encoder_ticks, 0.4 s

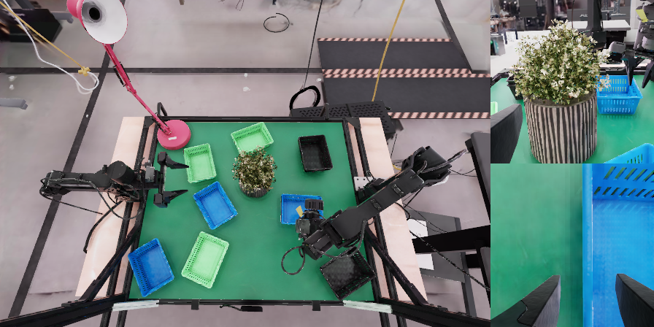R joints 36 93 54 -44 22 36, -116 -188 62, 23 32 -92, 97 -6 22, 30. L joints -1 2 1 1 -5 3, 8 219 197, 6 -100 0, -100 -6 -4, 79. Camera -251 7 922, 40 2 -92, 1 -100 -1
2457,3101,2662,1547,2295,2459,30,2041,2069,2054,2058,1996,2077,79

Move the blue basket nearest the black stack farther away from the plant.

2451,3109,2651,1569,2295,2452,0,2041,2069,2054,2058,1996,2077,79
